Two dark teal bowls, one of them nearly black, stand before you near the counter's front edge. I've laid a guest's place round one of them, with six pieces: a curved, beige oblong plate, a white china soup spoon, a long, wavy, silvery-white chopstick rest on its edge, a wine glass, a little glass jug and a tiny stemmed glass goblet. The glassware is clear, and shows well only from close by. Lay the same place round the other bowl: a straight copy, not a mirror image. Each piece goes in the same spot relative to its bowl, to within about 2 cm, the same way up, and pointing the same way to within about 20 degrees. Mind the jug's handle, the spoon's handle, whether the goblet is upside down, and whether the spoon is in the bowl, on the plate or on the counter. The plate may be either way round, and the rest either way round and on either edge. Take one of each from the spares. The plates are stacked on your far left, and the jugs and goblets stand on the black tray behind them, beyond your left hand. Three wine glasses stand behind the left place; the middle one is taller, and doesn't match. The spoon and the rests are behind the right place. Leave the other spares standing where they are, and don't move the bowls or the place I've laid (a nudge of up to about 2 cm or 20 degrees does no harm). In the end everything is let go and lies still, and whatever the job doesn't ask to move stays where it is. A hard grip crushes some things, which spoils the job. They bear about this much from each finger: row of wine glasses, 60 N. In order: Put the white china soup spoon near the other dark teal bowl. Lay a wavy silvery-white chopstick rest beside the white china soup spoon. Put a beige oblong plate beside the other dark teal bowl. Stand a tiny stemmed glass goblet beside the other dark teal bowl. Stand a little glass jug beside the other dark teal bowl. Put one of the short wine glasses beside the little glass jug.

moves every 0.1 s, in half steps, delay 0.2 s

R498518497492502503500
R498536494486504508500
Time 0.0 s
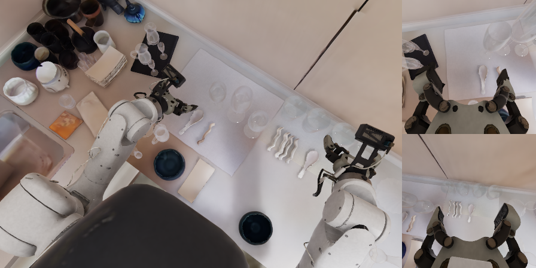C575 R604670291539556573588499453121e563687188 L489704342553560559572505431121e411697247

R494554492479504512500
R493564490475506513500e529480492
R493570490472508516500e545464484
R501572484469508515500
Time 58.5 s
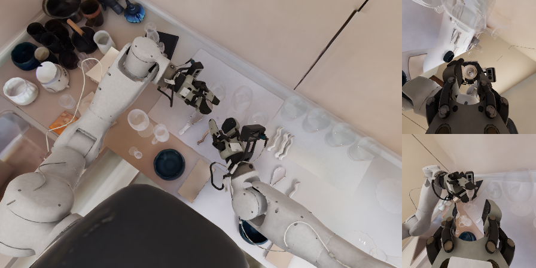C575 R516678312467507594577559523048e585630208 L515683321583538459549416523024e413682290

R502502499500500500483
R502502499500500500483
R502502499500500500483
hold
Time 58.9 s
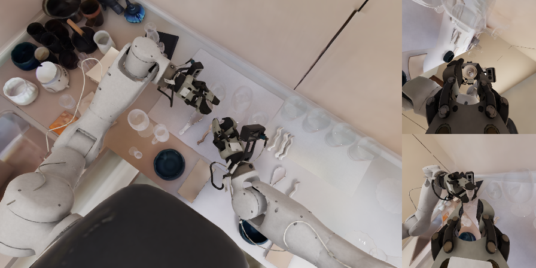C575 R516679312467507594577559523031e585630208 L515683321583538459549416523024e413682290

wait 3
L500500500500500500529
L500500500500500500529
L500500500500500500522
R498496501 L500500500500500500506
hold
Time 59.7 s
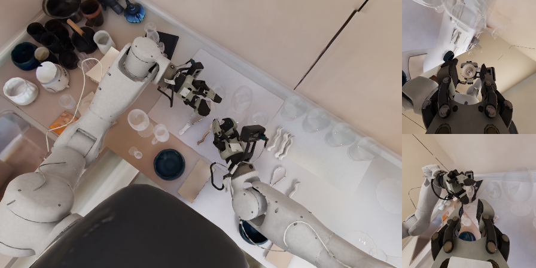C575 R516679311467507594577559523031e585630208 L515683321583538459549416523051e413682290

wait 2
L487496512
L475492523
L459486539
L451484545e458460531
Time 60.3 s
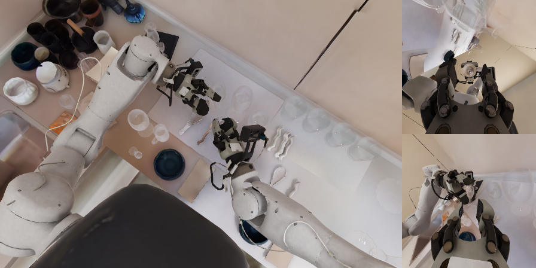C575 R516679311467507594577559523031e585630207 L511682324583538458550416523051e410679292

R501506484490500497490 L448488550506500501500e453452534
R502514469481500491490 L448500550510502503500
R504518450476500490490 L454508543521508505500
R505522439473500490490 L459516539532510507500
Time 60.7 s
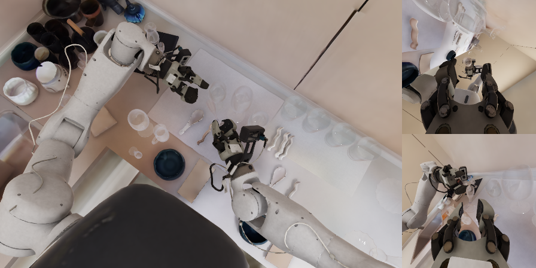C575 R515680308467515593579559519031e586627206 L502679333583539459549415519051e404673296

R507522441469498488490 L456520542535510507500e465452523
R507518448467498489490 L451524545534510505500e462450523
R506514451467498489490e507470465 L454526543534508510500
R504516450466498487490e505472469 L463522534534508513500
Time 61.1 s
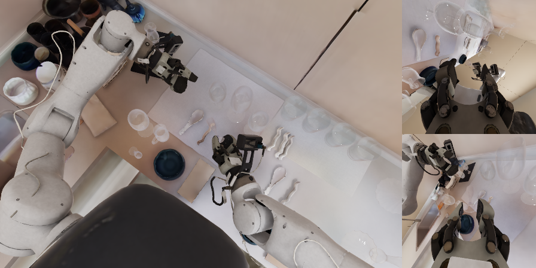C575 R516686297468538587583555506031e588620199 L493683342578551464552415494051e399666300

R505514449467498489490 L465518533535508514500
R504514448467496489490 L463518534538508515500e467454509
R505518445466498487490 L463520537538508515500e463450510
R505518445466498487490 L457522536536508516500
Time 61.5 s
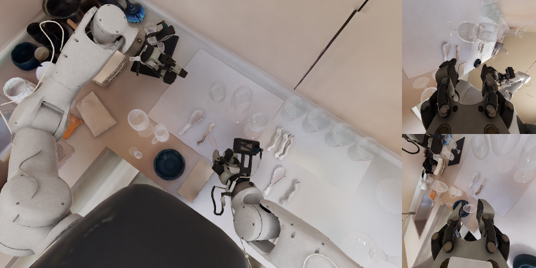C575 R517691286471562573588548495031e588613195 L486687350572565476558424470051e394659302

R501518443466496487490 L458522538536508516500
R502520442465496486490 L458522538536508516500
R503522439465496486490e491482509 L457524536535508514500
R503522439467498485490e491486514 L457524536535510514500e468468493
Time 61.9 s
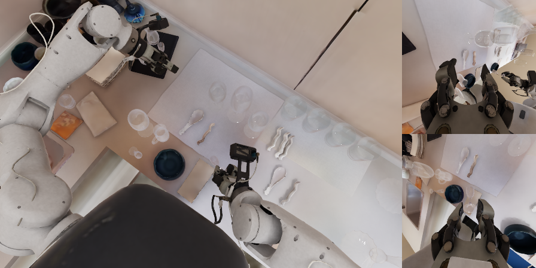C575 R518696272478583551592535483031e586606195 L476691359562578494564445446051e388651302

R500524438466500487490 L452526540529510516505e480470500
R499524437466498487490 L447526543524512520505
R503522443465498486490 L448526548521512519508
R502520449465498486490e457454546 L449526549518510519506
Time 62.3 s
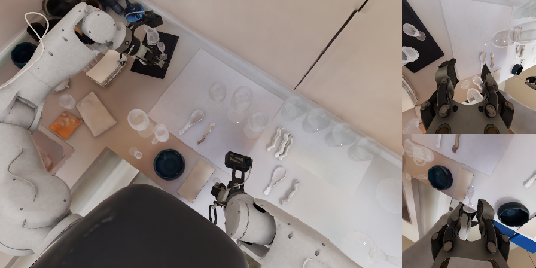C575 R518701260485594531595522477031e583602199 L468696367554584505564463432055e385648302

R502522449472498486490e456454542 L449526549518510519509
R508524443478498484490 L451526545520512518507
R507530438478498484490 L452524547521512519510
R503534439477498485490e457482546 L448526548522514521507
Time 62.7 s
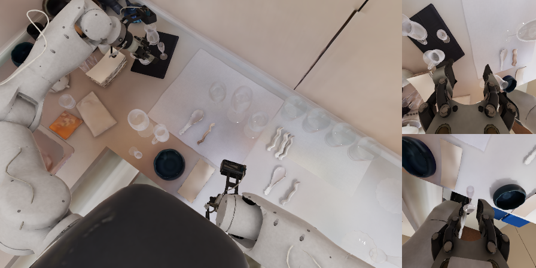C575 R519706249495599511596508474031e576596207 L457701377544589514561482423065e386647303

R501544460484498492490e458486548 L454522543515512514500
R504544485495498494490 L463520534505508506500
R504538492 L471516528502506503500
R499524491e475492520 L485510516
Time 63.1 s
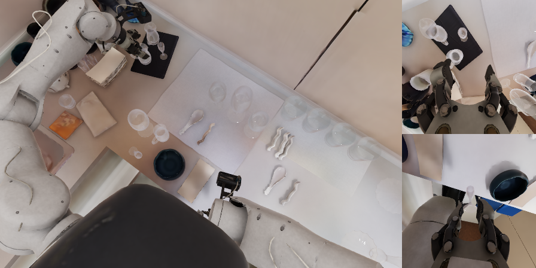C575 R520713242502600501597498474031e570594213 L448705386536591521555497416071e387646304

R499510496e468474513 L487510512500504503500
R506502501 L488510514501506502500
R504500502 L486510515501504502500
L488508511501504502500
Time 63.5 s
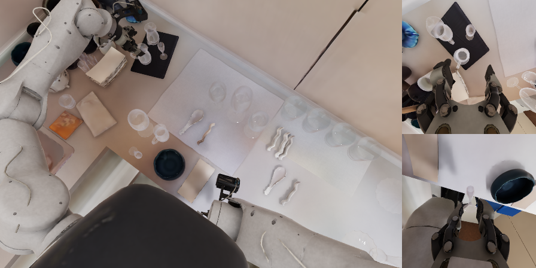C575 R520716240502600500597498475031e566594217 L444706390536591520552499415071e389647305

Re476480505 L491508509501504502500
Re472476506 L491508509
R506500501 L491508509500504503500
L491506509
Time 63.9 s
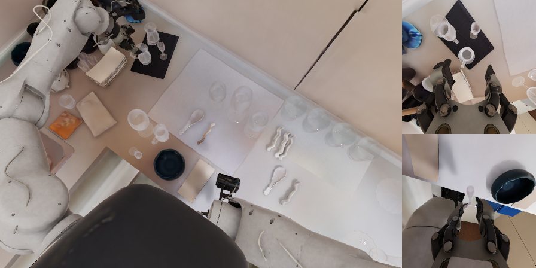C575 R520716240503600500597498475031e564592217 L442708392535591520550500413071e391647306

L496504505
L498504501
Re487488502 L502504499
Re488490501 L500504497
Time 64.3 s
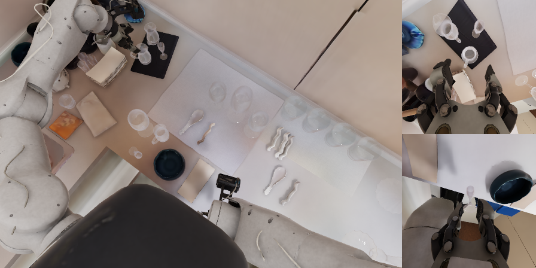C575 R520716240502600500597498475031e563591218 L441708393535592520549500413071e392647307

hold
hold
hold
hold
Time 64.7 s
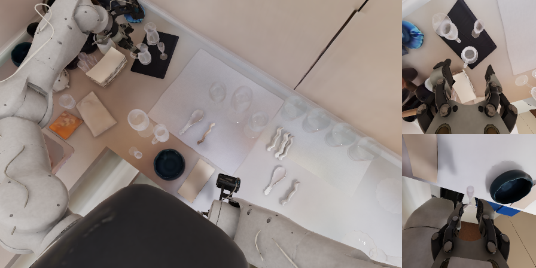C575 R520716240502600500597498474031e562590218 L441708393535592520549500413071e392647307

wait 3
R500508503500500503490
R501516504498500504490
R501514502
R500514500
R498514501498500501490
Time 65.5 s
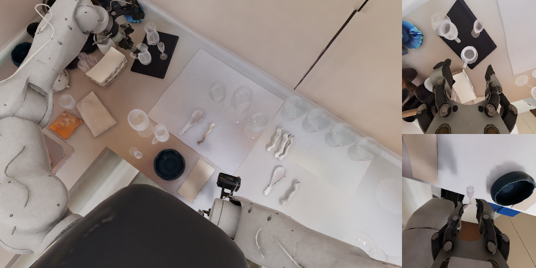C575 R520718241501600500597499474031e562591219 L441708393535592520549500413071e392647307

R498514501
R500514500
R499514498
R499508498
